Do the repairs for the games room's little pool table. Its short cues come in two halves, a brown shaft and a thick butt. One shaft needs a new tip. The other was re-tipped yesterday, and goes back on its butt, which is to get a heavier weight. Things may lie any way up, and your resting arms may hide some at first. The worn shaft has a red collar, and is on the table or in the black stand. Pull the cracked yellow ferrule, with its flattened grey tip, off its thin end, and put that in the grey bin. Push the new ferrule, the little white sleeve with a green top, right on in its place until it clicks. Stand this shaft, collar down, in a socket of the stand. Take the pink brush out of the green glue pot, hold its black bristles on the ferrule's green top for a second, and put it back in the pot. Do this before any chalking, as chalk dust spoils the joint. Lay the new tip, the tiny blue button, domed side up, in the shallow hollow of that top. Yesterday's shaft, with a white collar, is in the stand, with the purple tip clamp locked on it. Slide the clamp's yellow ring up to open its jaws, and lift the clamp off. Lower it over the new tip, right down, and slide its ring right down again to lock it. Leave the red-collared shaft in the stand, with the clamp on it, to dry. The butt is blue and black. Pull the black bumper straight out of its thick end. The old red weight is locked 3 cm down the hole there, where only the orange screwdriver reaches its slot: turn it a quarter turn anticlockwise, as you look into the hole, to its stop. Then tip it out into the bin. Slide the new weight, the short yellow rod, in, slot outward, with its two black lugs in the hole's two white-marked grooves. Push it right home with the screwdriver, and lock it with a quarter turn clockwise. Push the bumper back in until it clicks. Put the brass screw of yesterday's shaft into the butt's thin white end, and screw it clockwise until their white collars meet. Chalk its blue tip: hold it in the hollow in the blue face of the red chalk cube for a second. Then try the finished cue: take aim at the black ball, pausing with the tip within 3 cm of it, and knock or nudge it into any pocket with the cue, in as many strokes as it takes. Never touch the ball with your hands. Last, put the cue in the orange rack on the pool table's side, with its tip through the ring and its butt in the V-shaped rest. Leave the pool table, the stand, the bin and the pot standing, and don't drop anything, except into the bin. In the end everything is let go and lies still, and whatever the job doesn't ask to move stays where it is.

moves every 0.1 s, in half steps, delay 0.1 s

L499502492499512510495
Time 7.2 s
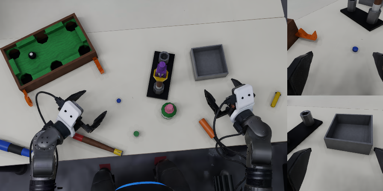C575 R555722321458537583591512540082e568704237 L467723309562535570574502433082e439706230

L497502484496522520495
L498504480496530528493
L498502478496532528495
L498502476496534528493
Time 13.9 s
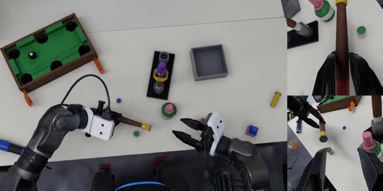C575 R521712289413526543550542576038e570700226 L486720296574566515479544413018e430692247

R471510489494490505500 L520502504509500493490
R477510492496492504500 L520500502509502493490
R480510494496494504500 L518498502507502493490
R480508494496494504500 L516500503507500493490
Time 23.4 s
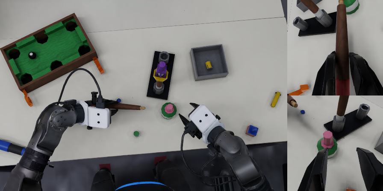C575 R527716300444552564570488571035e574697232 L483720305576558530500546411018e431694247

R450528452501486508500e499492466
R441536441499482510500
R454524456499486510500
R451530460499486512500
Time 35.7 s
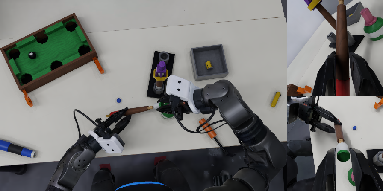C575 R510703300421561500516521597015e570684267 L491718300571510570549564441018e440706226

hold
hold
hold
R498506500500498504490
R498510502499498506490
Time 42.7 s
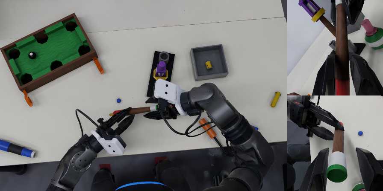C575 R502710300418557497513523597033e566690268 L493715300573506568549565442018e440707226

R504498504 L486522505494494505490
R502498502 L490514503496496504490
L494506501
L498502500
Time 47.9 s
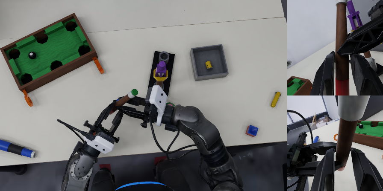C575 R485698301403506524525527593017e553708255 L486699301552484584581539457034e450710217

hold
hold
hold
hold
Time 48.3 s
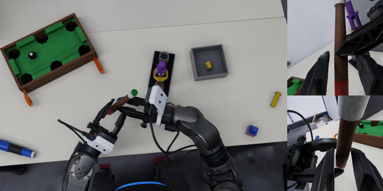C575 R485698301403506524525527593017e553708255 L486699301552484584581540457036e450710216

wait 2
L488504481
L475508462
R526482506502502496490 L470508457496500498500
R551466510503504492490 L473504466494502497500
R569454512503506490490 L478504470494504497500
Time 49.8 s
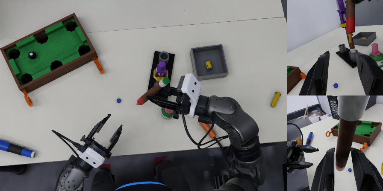C575 R507685306407518530534521592017e566697260 L486704292560494580578527444036e446705210

R552472529501508494490 L532532503478512496500
R551474537501510494490 L540534505478512498500
R556472545501510490490 L549538510478516498500
R571468558501514484490 L563544515476518500500
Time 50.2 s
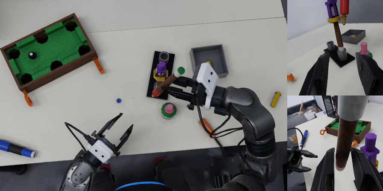C575 R516680311409524533538519591017e570691262 L493707293566500575574519435036e446707214

R552482545501512490490 L542544508478514500500
R544494552501514490490 L543546510478514502500
R543498566503514484490 L551546514476516502500
R553500583504518478490 L563550519474520502500
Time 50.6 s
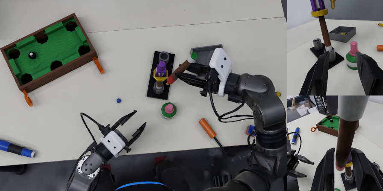C575 R522678319412530538543516589017e572683266 L502712296573506568568512427036e449710222

R537520583502518478490 L561554517472522504500
R521540580502518480490 L557554517471522506500
R509550577504518480490 L555552517473522506500
R509530553503514484490 L533540509480514504500
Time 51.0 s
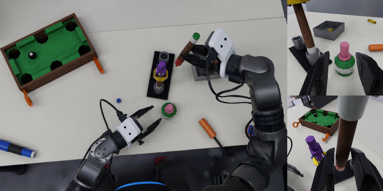C575 R525684332419540544551510585017e569680271 L513718300581516557557504418036e452713232

R500532544503512486490 L514528501488508503500
R488540543505512486490 L500516496492502501500
R482546549507512487490 L500510500
R493530540507510489490 L498506500
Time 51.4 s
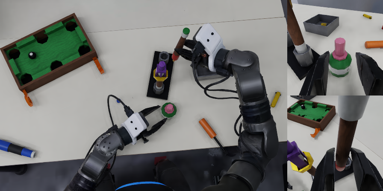C575 R521693338425546547556507583017e565681274 L515721300582519554555500416036e453713235

R495522534507508491490 L498506500
R492518527507508493490 L500504500
R490516525506506495490 L498504502
R494510524506506495490
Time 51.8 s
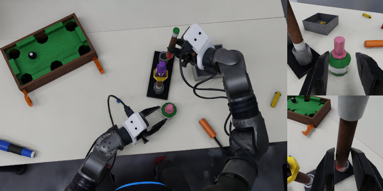C575 R518699342428548549558504581017e561684276 L515721300582520554555499416036e453713235

R498508522504506494490
R498502520506506497490
R498500518506506497490
R498498518506504497490
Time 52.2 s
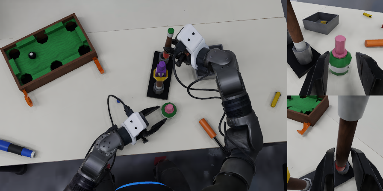C575 R516703343429549551559503580017e559685277 L514722300582520554555499416036e453713235

R501500516504504496490
R501500516504504496490
R503492514506504497490
R505488512506502499490
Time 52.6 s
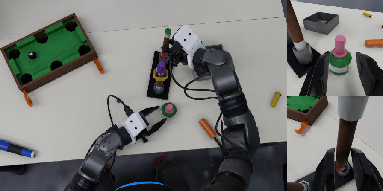C575 R515705344430551551560502580017e557686277 L514722300582520554555499416036e453713235

R507484513506502499490
R505484510506502499490
R505484510506502499490
R505484510506502499490
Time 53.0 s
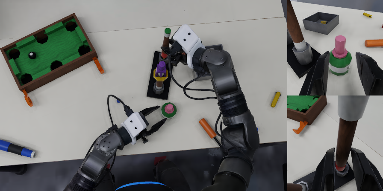C575 R515705345431551551560502580017e557685277 L514722300582520554555499416036e453713235

R503486508
R505490506
R506496504
R504498502
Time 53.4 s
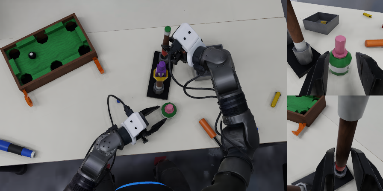C575 R515704345431550552561500580017e557685278 L514722300582520554555499416036e453713235

hold
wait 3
R498508500
R498516500
R498522500
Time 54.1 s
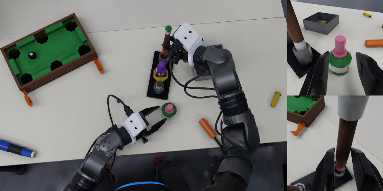C575 R516704346431549553561499579017e557685277 L514722300582520554555499416036e453713235

R498522498
R496520496
R496522496
R494526496498500502490
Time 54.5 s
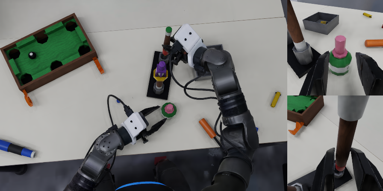C575 R516706346431549554561499579017e557686277 L514722300582520554555499416036e453713235

R494526497
R496520498
R498512498
R496508496
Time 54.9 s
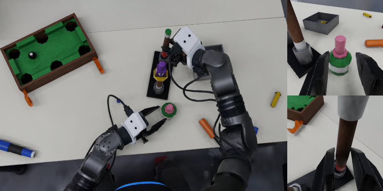C575 R516708346431549554561499579017e557687277 L514722300582520554555499416036e453713235

R496508496
R496508496
R496508496
R496506496
R496504498
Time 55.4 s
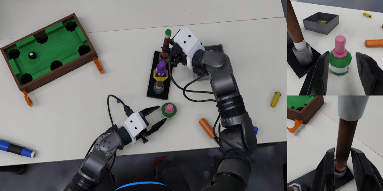C575 R516709346431549554561500579017e557688276 L514722300582520554555499416036e453713235

R498504498
hold
hold
hold
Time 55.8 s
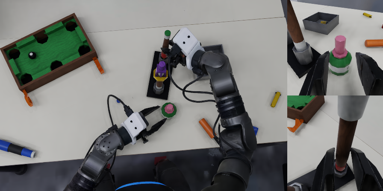C575 R515710345431549553561500579017e556688276 L514722300582520554555499416036e453713235

hold
R500506500
R500512500
R500510502
R502512502
R502514502
R502510502
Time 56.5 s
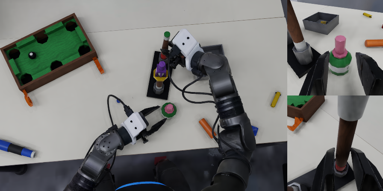C575 R515712346431549553561500579017e556689276 L514722300582520554555499416036e453713235

R500512500
R500516500
R500512500
R500506500
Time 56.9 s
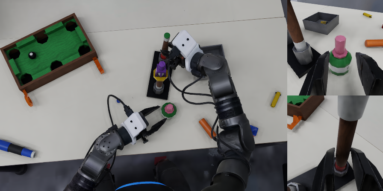C575 R515714346431549553561500579017e556689276 L514722300582520554555499416036e453713235

hold
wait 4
L511502507502502498500
L521504514
L529508517
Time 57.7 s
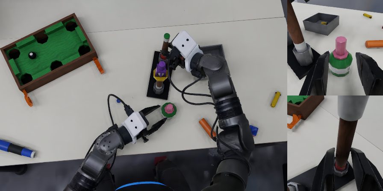C575 R515714346431549553561500579017e556690276 L516721301583518553554499416036e455713236

L529510517500500498500
L529512517
L527512518502500498500
L517508512502500500464
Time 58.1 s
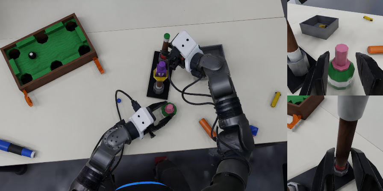C575 R515714346431549553561500579017e556690276 L521723305583517553554499416036e458713240

L508506505500500500464
L504502500500500500479
L504500500500500500484
L504500498500502500484
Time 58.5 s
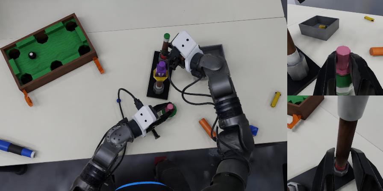C575 R515714346431549553561500579017e556690276 L521723305583516553554499416017e459713241

L504500498500502500484
R500500500500500500521 L504482498
R500500500500500500521 L502462500
R500500500500500500517 L502446500
L498440500
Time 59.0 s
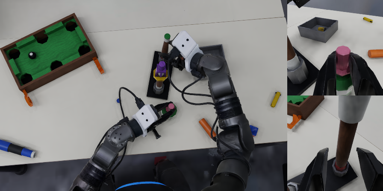C575 R515714346431549553561500579037e556690275 L522719305584517552553499415017e458713242

R515490489 L480438498500498500490
R528480480 L462434497502498502490
R530474475 L446434497502498504490
R524470478 L440436501502500504490
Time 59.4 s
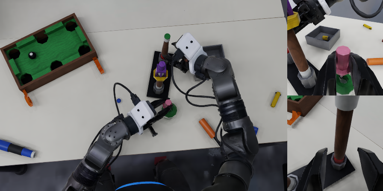C575 R520713343432550554562499579037e559690274 L517709305582518554555501416017e455712244

R522472480 L436440502502500504490
R513478487 L458458502
R507486493 L459458509
R502492498 L454452518500498502490
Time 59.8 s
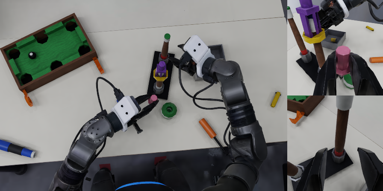C575 R522710340431550553561499579037e562689272 L509701306582520554554502416017e450709247

R504496500 L442442525
R506496501 L458462516
R506496501 L464462525500498502490
R504496500 L463456539
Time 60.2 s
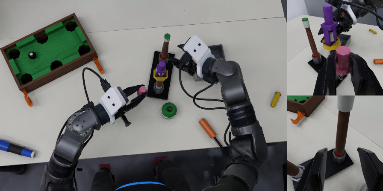C575 R522709340431549553561499579037e563689272 L502692309582520554554504416017e447704253

L455446552
L465470537
L476472544496496498490
L485466557
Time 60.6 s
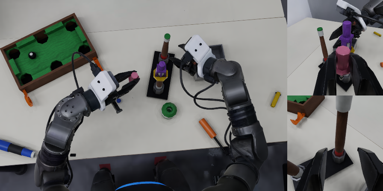C575 R522709340431549553561500579037e563689271 L497686316581521554554505416017e445698260

L486454573500494500490
L486474551
L500482552498494498490
L515478560
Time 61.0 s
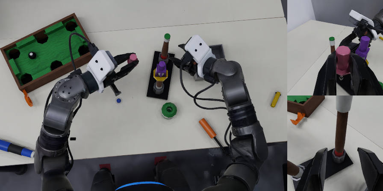C575 R522709340431549553561500579037e563689271 L497680326581521555556504417017e448692267

L524470574500498496490
L509484553
L520494548498498498490
L538494547498498496490
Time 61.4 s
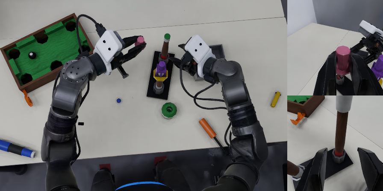C575 R522709340431549553561500579038e563689271 L502677335581521555556502417017e453686273

L550488552501498494490
L531492541
L523496532500498498490
L526496524
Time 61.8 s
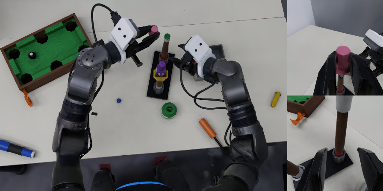C575 R522709340431549553561500579038e563689271 L510677342582520554555500417017e460683276

L528494521502500496490
L523494518
L517490515
L513488513
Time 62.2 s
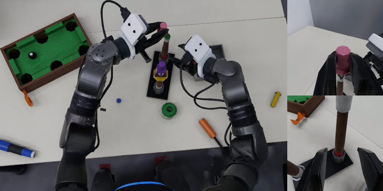C575 R522709340431549553561500579038e563689271 L516678344583519553554498416017e464681278

L513488511502500498490
L511488511
L511488511
L511488511
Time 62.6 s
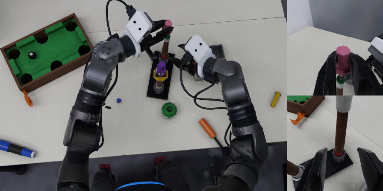C575 R522709340431549553561500579038e563689271 L518679346583519553555498416017e467679278

L507486507
L502486504
L500484504
L500484502
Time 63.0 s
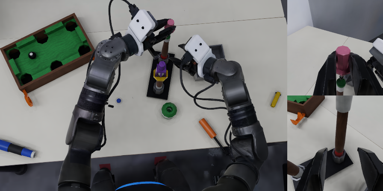C575 R522709340431549553561500579038e563689271 L519679346582519553555498416017e468678278

L498484502
L498482502
L498484502
L498490502
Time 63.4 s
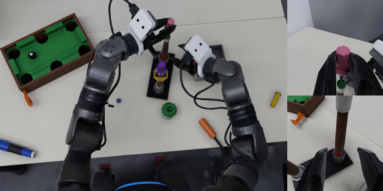C575 R522709340431549553561500579038e563689271 L519678347583518554555499416017e468678279

L498496502
hold
hold
hold
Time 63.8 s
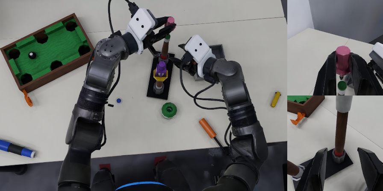C575 R522709340431549553561500579038e563689271 L519677347582518554555499416017e468678279

hold
L498508496
L497514494500500498490
L499514492
L500508496
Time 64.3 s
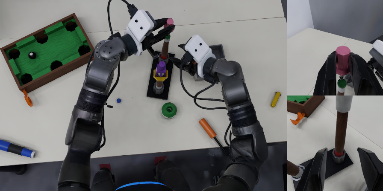C575 R522709340431549553561500579038e563689271 L519679346583517554555499416017e467679278

L500504498
L500510498
L500514498
L502518498
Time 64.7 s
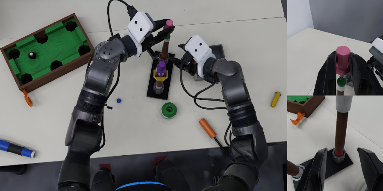C575 R522709340431549553561500579038e563689271 L518680346583517554555499416017e467680278

L502516498
L502514498
L502512498
L502512498
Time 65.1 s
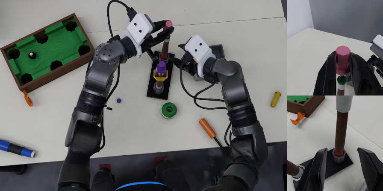C575 R522709340431549553561500579038e563689271 L518680346583516554555499416017e467681278

L502512498
L502512498
L502512498
L502510498
L500510498
